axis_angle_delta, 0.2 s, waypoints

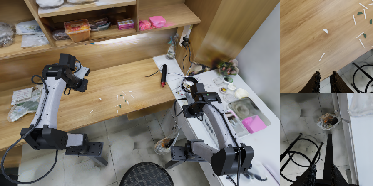R 184 -282 158, 14 4 -99, 14 -99 -3, 20. L 268 306 267, 37 -8 -93, -23 -97 -1, 17. Camera -176 -2 917, 55 0 -84, 4 -100 3

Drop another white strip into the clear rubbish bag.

right position: 1.1 -0.8 4.3; rotation: 0.23 -0.91 -0.34 4.8; gripper: 2.0
left position: 0.1 -1.7 -1.8; rotation: 0.29 -0.09 -0.95 7.1; gripper: 1.6
